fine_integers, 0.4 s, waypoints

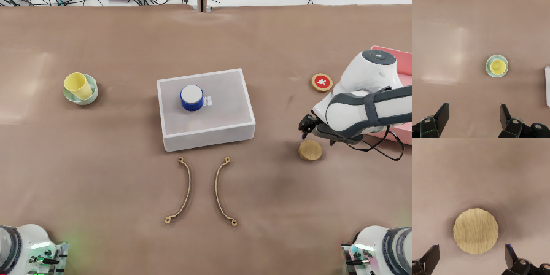R 338 -376 56, -19 4 -98, 23 97 0, 84. L 527 543 499, 2 1 -100, 3 -100 -1, 67. Camera 19 -15 867, 37 1 -93, 0 -100 0
33766,-37649,5634,-3456,-29240,-291,8400,52668,54319,49947,-31333,-517,-310,6674

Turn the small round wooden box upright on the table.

32896,-37226,1908,-3051,-29202,-312,8452,52668,54318,49951,-31333,-516,-312,6739
